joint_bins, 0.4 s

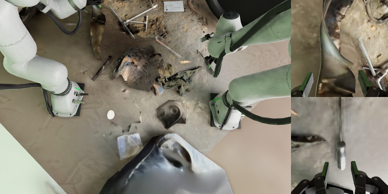R joints 16 -12 7 -171 0 145 -8, 235 -387 62, -20 -12 -97, 54 -84 -1, 49. L joints -12 12 -1 -141 -41 171 14, 546 383 99, 32 -18 -93, 22 -94 25, 90. Camera -282 -4 1041, 27 1 -96, 8 -100 1

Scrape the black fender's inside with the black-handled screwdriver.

125 140 128 126 122 142 131 140 135 141 119 136 120 135 136 255
